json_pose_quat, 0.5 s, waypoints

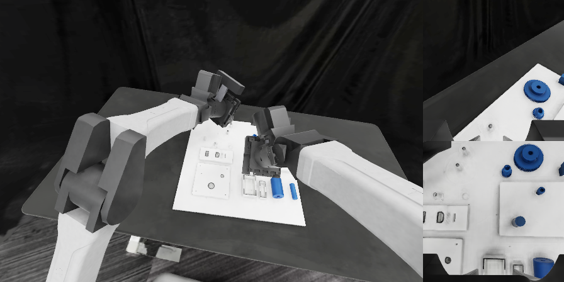R 406 -73 72, 49 7 -87, 8 -100 -3, 48. L 602 33 81, 68 -52 -52, -63 -78 -4, 30. Camera 128 34 548, 61 6 -79, 17 -98 5
{"right": {"position": [0.406, -0.073, 0.072], "rotation": [0.025, -0.966, -0.033, -0.256], "gripper": 0.048}, "left": {"position": [0.602, 0.033, 0.081], "rotation": [0.147, 0.818, -0.299, 0.468], "gripper": 0.030}}

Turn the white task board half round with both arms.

{"right": {"position": [0.413, -0.068, 0.065], "rotation": [0.020, -0.964, -0.026, -0.264]}, "left": {"position": [0.596, 0.026, 0.059], "rotation": [0.158, 0.825, -0.316, 0.441]}}
